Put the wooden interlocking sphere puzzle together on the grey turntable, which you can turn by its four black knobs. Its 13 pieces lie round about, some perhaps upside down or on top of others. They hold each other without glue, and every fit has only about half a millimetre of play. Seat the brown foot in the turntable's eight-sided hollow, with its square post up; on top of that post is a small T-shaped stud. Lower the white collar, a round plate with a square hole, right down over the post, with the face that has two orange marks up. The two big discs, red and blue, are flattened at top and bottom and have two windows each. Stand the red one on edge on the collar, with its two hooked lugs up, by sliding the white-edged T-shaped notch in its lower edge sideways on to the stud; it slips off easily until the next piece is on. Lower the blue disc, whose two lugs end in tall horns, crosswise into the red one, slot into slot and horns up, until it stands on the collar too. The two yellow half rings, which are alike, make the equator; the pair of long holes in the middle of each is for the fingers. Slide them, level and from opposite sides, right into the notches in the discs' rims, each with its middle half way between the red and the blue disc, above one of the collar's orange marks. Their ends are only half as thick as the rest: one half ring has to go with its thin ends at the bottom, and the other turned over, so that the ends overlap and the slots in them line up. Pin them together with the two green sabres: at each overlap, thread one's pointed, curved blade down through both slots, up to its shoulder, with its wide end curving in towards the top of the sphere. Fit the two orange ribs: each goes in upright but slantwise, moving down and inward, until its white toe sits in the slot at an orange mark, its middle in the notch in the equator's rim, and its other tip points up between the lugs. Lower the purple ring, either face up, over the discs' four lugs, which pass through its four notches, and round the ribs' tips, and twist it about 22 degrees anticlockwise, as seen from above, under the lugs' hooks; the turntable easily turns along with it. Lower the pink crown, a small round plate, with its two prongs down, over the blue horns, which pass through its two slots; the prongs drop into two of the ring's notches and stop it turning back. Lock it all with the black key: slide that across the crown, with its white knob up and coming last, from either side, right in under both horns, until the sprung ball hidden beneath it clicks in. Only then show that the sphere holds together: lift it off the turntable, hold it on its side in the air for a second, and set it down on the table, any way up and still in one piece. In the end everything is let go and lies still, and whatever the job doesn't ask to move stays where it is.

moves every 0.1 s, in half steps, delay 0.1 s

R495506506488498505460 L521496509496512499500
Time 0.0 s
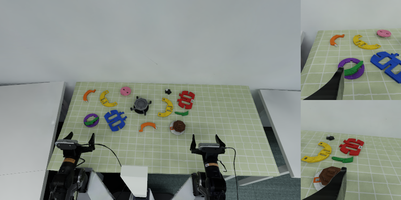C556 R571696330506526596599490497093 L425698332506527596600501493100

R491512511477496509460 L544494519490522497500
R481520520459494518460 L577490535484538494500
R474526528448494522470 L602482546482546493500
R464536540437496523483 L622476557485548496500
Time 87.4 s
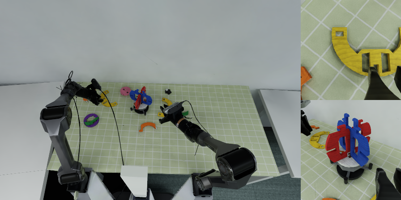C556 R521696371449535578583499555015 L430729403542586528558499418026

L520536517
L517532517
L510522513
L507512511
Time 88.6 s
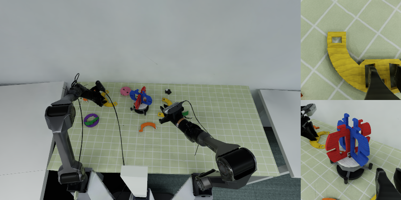C556 R521696371449535578583499555015 L433734405541586529557501418026

hold
L501500498498500499474
L501500498498500499474
L501500498498500499484
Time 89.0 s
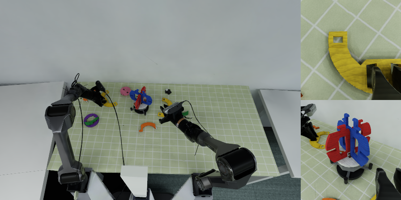C556 R521696371449535578583499555015 L433734405541586529557501418017

L500500500498500499484
L500500500500500500484
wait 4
L500488500
L498474499
L507444488
L519418477504502501490
L543398445504506501490
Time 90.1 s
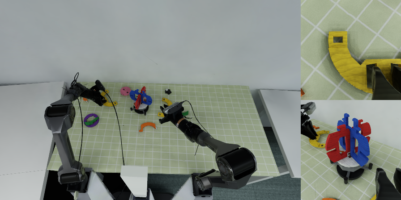C556 R521696371449535578583499555015 L434729405541586531558502419017

L563398415500510500490
L585418391494514501490
L596436385492518501490
L606452401492522501490
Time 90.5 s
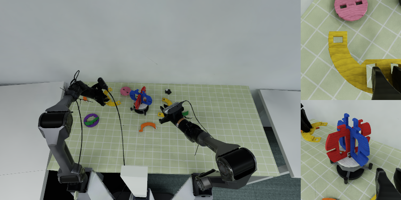C556 R521696371449535578583499555015 L446713391543586529552503415017

L609462419494526501490
L591472450497522500490
L571480471499516502490
L543488489499508502490
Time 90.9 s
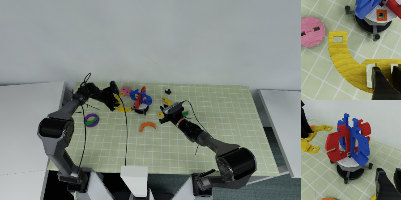C556 R521696371449535578583499555015 L463708382546586521541501409017

L524488499
L510494500
hold
hold
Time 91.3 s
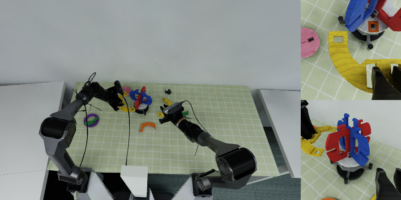C556 R521696371449535578583499555015 L466707382546586522540501408017

hold
hold
L501500498
L504500498
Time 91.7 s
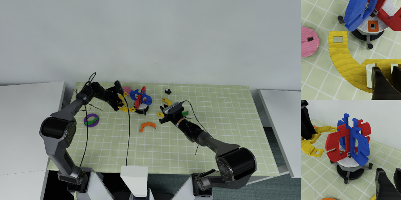C556 R521696371449535578583499555015 L466707382546586521540501408017

L507500498
L507502498498498499490
L504502501
hold
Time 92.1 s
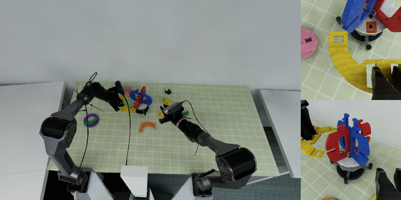C556 R521696371449535578583499555015 L467707381546586521540501408017

hold
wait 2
L505498504
L512498505
L512500505
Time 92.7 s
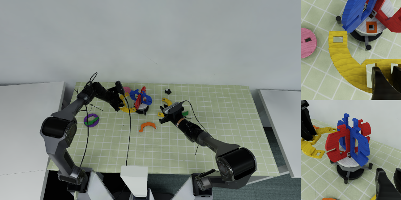C556 R521696371449535578583499555015 L468707382546586520540500408017

L513500506
L513500506
L511500506
L512500507
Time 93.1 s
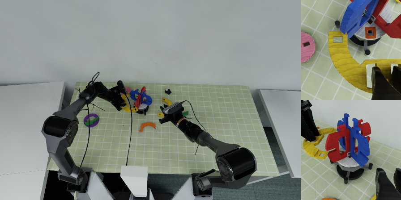C556 R521696371449535578583499555015 L471707382547586520540499408017

L511500509
L514500509
L512500507
L512500507
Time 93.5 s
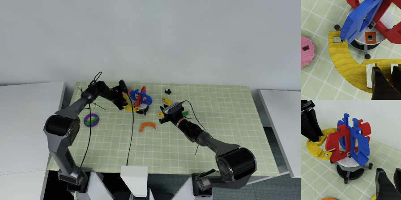C556 R521696371449535578583499555015 L473707383547586520540499408017

L514500509
L515500510
L515500510
L509500508
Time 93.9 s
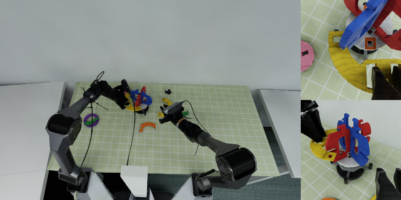C556 R521696371449535578583499555015 L476707384547586520540499408017

L508500509
L511500509
L511500509
L514500509
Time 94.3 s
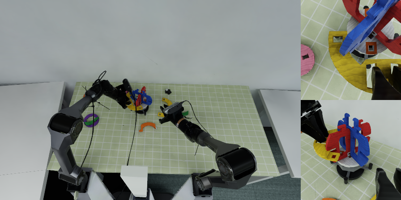C556 R521696371449535578583499555015 L477707385546586520540499408017

L514500509
L512500507
L512500507
L515498507
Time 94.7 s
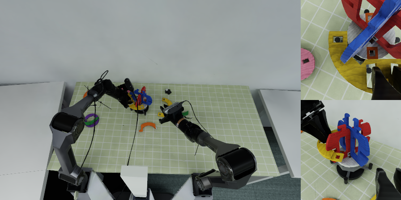C556 R521696371449535578583499555015 L479707387546586520540500408017

L515498507
L515500507
L515500507
L513498506
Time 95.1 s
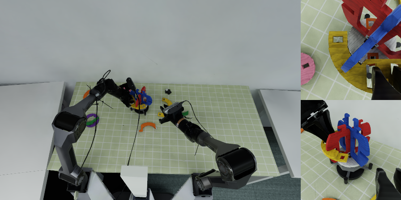C556 R521696371449535578583499555015 L482708388546586520540500409017

L510498503
L504500501
hold
hold
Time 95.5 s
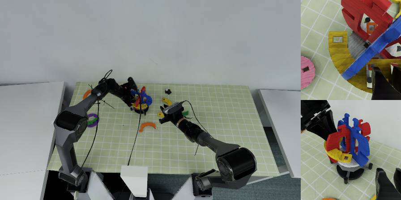C556 R521696371449535578583499555015 L483708388546586520541500409017

hold
L498498499502502501514
L498498499500502500509
L498498499500502500506
hold
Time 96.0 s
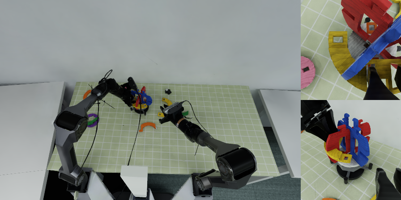C556 R521696371449535578583499555015 L483707389546586521541500409026

hold
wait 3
R490516502496500502508 L494492498
R480530502493500502508 L489484494
R465554505490500502500 L482468490
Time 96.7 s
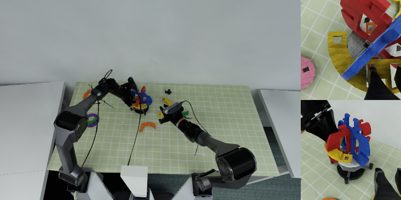C556 R520697370448536578583500556022 L483707388546586520540500408026

R457570508487500503500 L473452488
R450582510489502501500 L466448482506492505500
R446584512491502498500 L464446475515484510500
R444578514495504496500 L458450460533470514500
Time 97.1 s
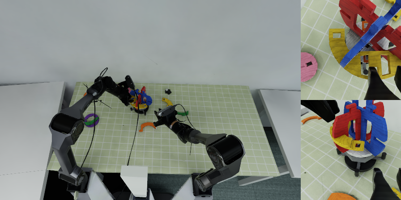C556 R511713370449543574583504555022 L477698384542587526543506410026

R447574513498504496500 L455454447550458515500
R456564513501506496500 L459460446564460504500
R463554513502506494500 L464460449571466489500
R473538511504504495500 L471464453567480470500
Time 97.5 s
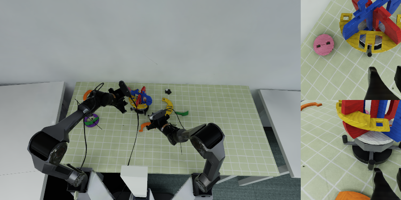C556 R505723371451546574584502554022 L471693374530577556558532425026

R481528510504504495500 L481466451561492455500
R488516508 L491470445549500444500
R494508508 L498476465527506458500
R496502507 L494474469519510456500
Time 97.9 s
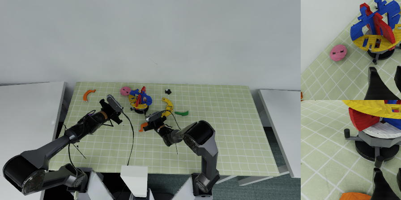C556 R503726372453547575585500553022 L468690366543551575568536437026

R496500507 L495480478510512466500
R495502506 L496486458499518457500
R496502505 L499492439488524451500
R497502503 L498494436481522453500
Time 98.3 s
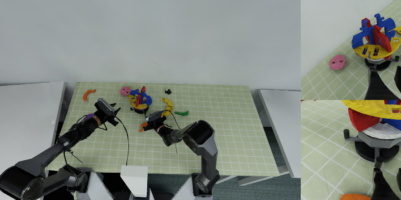C556 R502726372454546576585500552022 L464686362555538575571525435026

L500494438478522461500
L499494448480518471500
L501496454481514479500
L504500467487510487500
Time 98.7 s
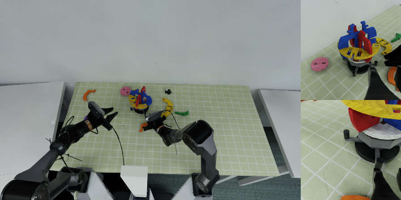C556 R502726372454546576585500552022 L462684355567534566569507427026

L505504478491506492500
L504506485494504495500
L505506488495504496500
L505506488495504496500
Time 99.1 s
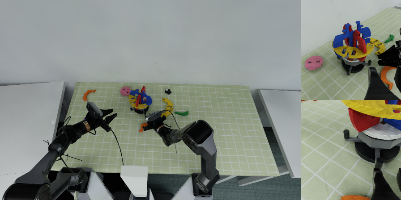C556 R502726372454546576585500552022 L462684354568534565567504426026

L506506489495504496500
L505504491
L502504494
L501502496
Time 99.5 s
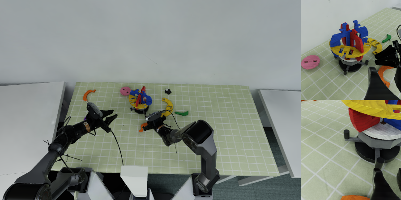C556 R502726372454546576585500552022 L463684353570534563566502425026

hold
hold
hold
hold
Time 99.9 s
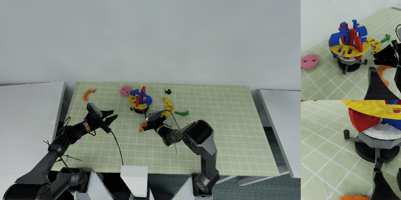C556 R502726372454546576585500552022 L463684352570534563566502425026

R492508516
R483516533
R481518536
R483518533
R488518527
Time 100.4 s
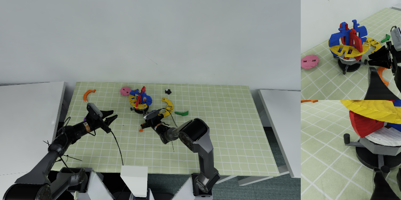C556 R498728377453544577585500552022 L463684352570534563566502425026

R490518525
R494514513
R498510506
R500506500
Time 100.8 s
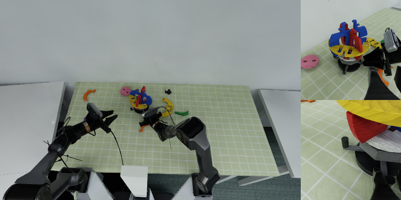C556 R497730380454545577586500552022 L463684352570534563566502425026

R503506500
R503506500
R501506498
R501504498
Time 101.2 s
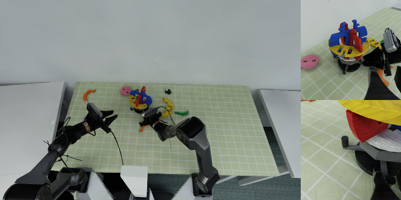C556 R497731380454545576585500552022 L463684352570534563566502425026

hold
hold
hold
hold
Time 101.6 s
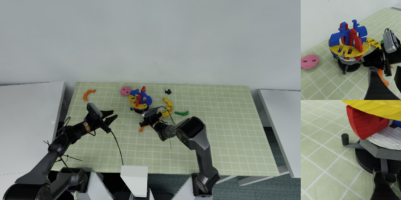C556 R497731380454546576585500553022 L463684352570534563566502425026

R500498500502500501492
R500498500502500501491
R500498500502500501495
hold
hold
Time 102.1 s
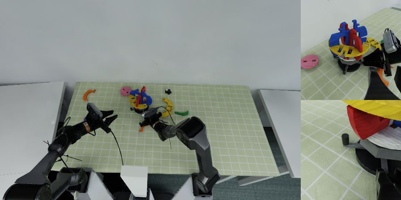C556 R497731380453546576585499553014 L463684352570534563566502425026

hold
R485502493500508500500
R472504484500516500500
R459502484500524500500
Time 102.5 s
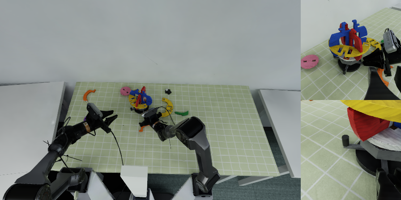C556 R496731380456545578587500550014 L463684352570534563566502425026

R453502487500526500500
R454502493498524499500
R460502498498522499500
R466502500498518499500
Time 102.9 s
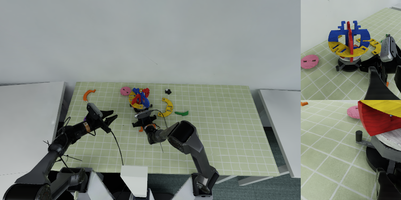C556 R489731379467544584593500536014 L463684352570534563566502425026

R476502498497512497500
R480502499497508497500
R479504501496506499500
R476504501497506500500
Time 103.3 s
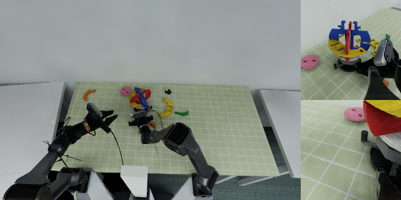C556 R486731381474544586596500529014 L463684352570534563566502425026

R474504500497506500500
R474504500498508499500
R478502498497506497500
R484502494
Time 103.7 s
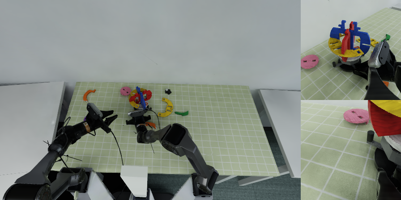C556 R484731382478544587597500524014 L463684352570534563566502425026

R488504493
R488502493
R488502493
R488502493
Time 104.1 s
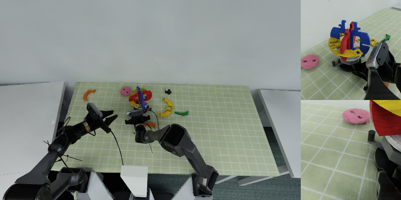C556 R483731382480545587597499523014 L463684352570534563566502425026

R489502494
R491502492
R492502494
R495504496
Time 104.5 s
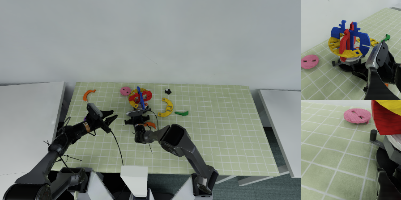C556 R482731382479545587597499524014 L463684352570534563566502425026

R497502497
hold
R498502499500500500509
R500500500500500500509
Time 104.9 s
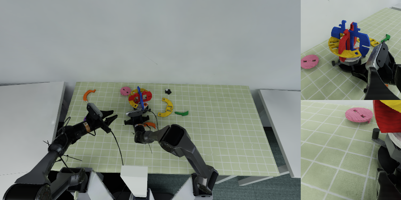C556 R482731381478545586597499525018 L463684352570534563566502425026

R503500503502502501505
R507498504
R507498504
R506498505
R506498505
R506496505
R505496504
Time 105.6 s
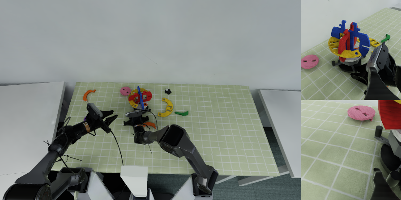C556 R481732381478546586597499525022 L463684352570534563566502425026

R505496504
R503498503
hold
hold
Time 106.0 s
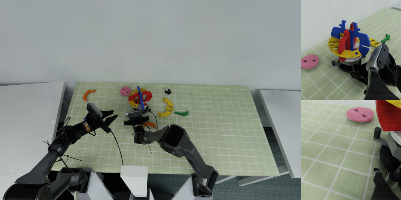C556 R482731381478545587597499524022 L463684352570534563566502425026

R504496493
R507492485
R513486469
R510474456
R517470454497498500500
R526470459493496496500
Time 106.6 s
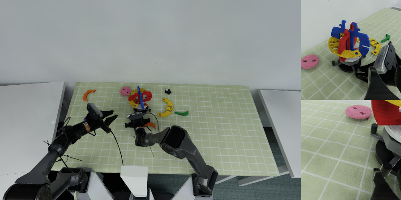C556 R484729375478546586597498525022 L463684352570534563566502425026

R554474475482486488500
R580482485469474477500
R603490505462460468500
R614496516457450464500
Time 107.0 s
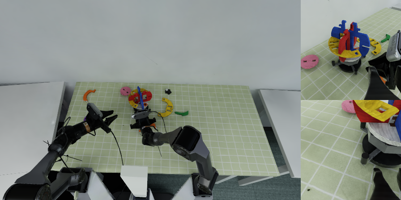C556 R496726373475559577594494534022 L463684352570534563566502425026

R612500525458440466500
R608504527460434470500
R602504530466428475500
R598500535470422480500
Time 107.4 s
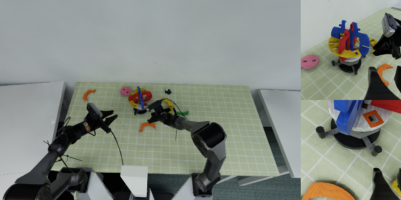C556 R516727380467579551578492562022 L463684352570534563566502425026

R593500535476420485500
R591510531476422488500
R581512521481430492500
R571510515485440496500
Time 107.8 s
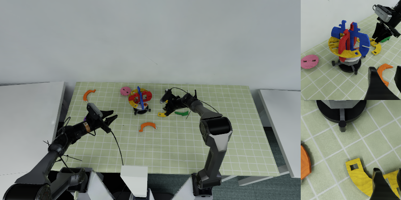C556 R533727389457586527547496588022 L463684352570534563566502425026

R553506505488454498500
R538502501492466501500
R519500495494478501500
R506500492496486502500
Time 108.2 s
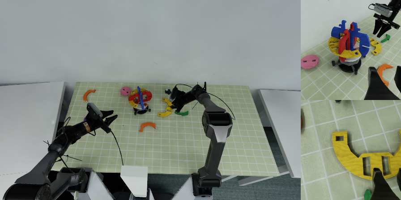C556 R541727391454587516530499595022 L463684352570534563566502425026

R500500490496492502500
R498500490496494502500
R498500490
R499498492
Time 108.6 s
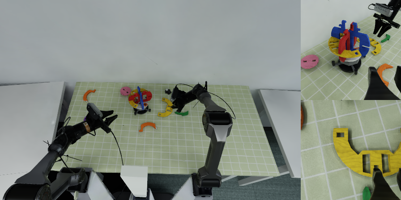C556 R541727391453587514528500596022 L463684352570534563566502425026

R499498494
hold
hold
hold
